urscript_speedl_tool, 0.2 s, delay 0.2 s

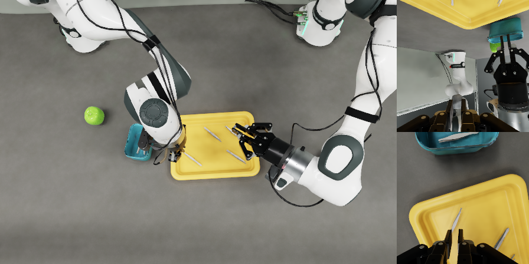R -97 935 281, 9 100 5, 24 -7 97, 13. L 86 797 299, -78 19 60, -61 0 -79, 16. Camera 1053, -4 94 34, 100 4 0

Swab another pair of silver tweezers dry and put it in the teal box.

speedl(in_tool([-0.045, 0.007, 0.093, 0.10, 0.05, 0.37]), a=5) # right
rq_move(218) # right
speedl(in_tool([0.000, 0.000, 0.000, 0.00, 0.00, 0.00]), a=5) # left
rq_move(255) # left
